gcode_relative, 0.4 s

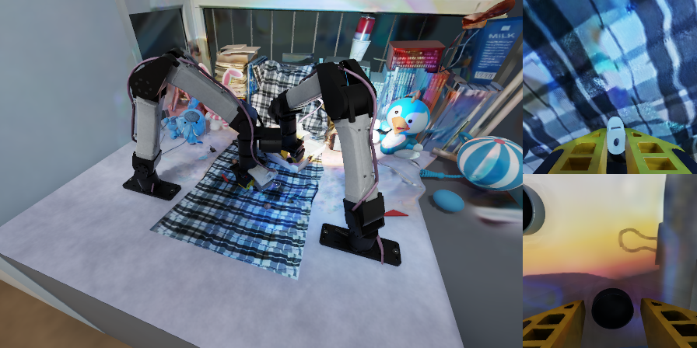R 302 -77 18, 18 -9 -98, -37 -93 2, 43. L 108 19 14, 0 1 -100, -90 43 0, 12. Camera -417 -215 532, 73 26 -63, 33 -94 -1

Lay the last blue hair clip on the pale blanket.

T1 G91 G1 X0.0 Y0.0 Z0.0 A0.0 B0.0 C0.0 S43.2
T2 G91 G1 X4.0 Y25.8 Z56.0 A0.0 B-0.2 C2.4 S0.0
